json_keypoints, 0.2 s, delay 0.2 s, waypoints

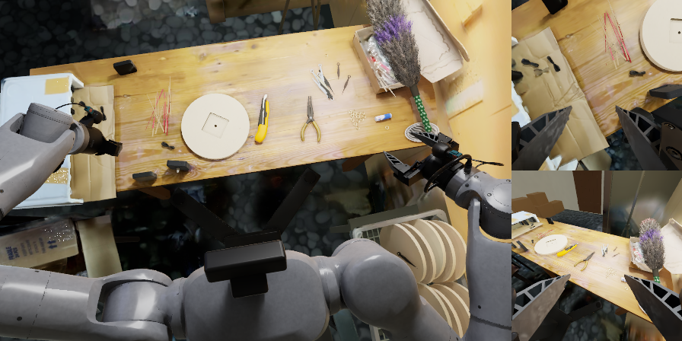R 253 -386 524, 73 35 -58, 42 -91 -1, 82. L 398 341 400, 16 -9 -98, -50 -87 -1, 66. Camera 97 -17 1287, 19 -3 -98, -15 -99 0
{"right": {"points": [165.1, -427.4, 594.6, 232.0, -339.5, 525.1, 274.5, -432.4, 523.7]}, "left": {"points": [378.3, 351.4, 518.2, 376.1, 303.8, 399.9, 419.0, 378.7, 400.4]}}

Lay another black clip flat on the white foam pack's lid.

{"left": {"points": [377.9, 233.1, 491.3, 372.7, 184.7, 373.1, 418.5, 259.8, 373.1]}}
